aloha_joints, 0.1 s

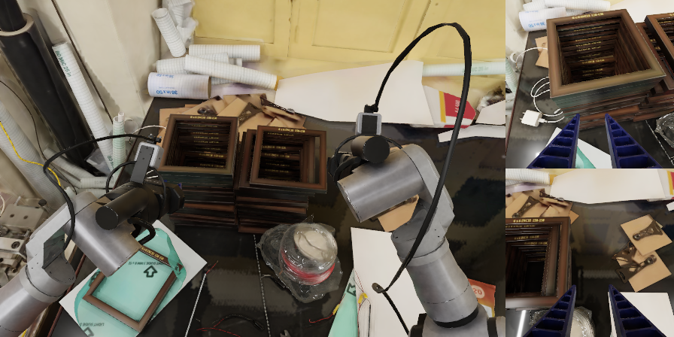R joints -62 -39 14 -91 -29 93 -56, 600 -246 300, 70 -7 -71, -10 -100 0, 40. L joints -51 46 -27 -106 34 73 53, 573 144 258, 77 -19 -61, -24 -97 1, 32. Camera 117 -40 957, 58 1 -81, 2 -100 0
[-0.886, 0.803, -0.468, -1.851, 0.590, 1.271, 0.924, 0.31, -1.080, -0.680, 0.238, -1.594, -0.511, 1.629, -0.976, 0.39]

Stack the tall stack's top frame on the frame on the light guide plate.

[-0.972, 0.734, -0.505, -1.786, 0.549, 1.315, 0.894, 0.30, -1.080, -0.680, 0.238, -1.594, -0.511, 1.629, -0.976, 0.39]
